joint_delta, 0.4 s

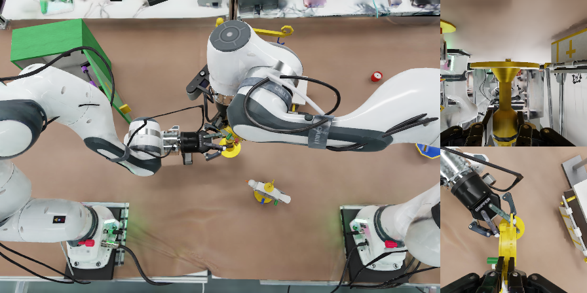R joints 48 9 16 -97 -4 105 13, 278 13 344, 0 0 -100, 80 -60 0, 6. L joints 0 22 -42 -147 -132 116 -2, 279 14 173, 6 -99 -10, 100 6 0, 31. Camera -38 26 1051, 32 2 -95, 0 -100 -2

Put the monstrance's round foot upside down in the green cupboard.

R499505502507495493367494 L500500500500500500500469
